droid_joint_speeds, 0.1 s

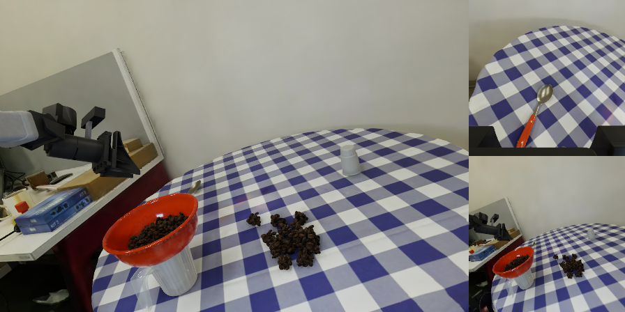R joints 32 137 121 -29 34 12, 547 242 149, 80 -16 -57, -3 -97 23, 36. Camera 140 -404 339, 76 57 -31, 49 -82 -30

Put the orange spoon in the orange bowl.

[0.03, 0.44, 0.32, 0.19, 0.24, 0.42, 0.50]
